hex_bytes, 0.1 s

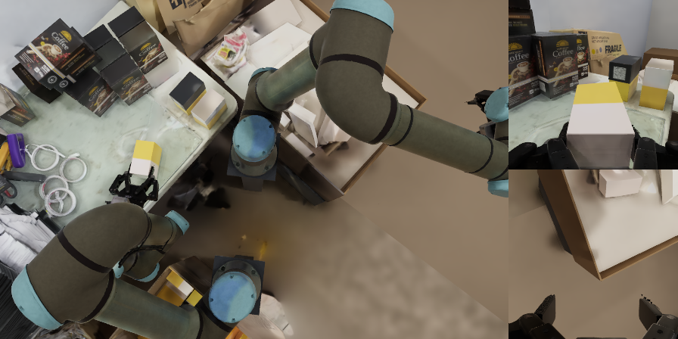R 626 987 323, -8 93 36, -41 -36 84, 88. L -340 1084 191, 14 34 93, 99 0 -15, 58. Camera 1172, 0 99 17, 100 0 0

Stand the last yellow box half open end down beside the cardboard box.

8008008008008008000008098007FD80080080057B
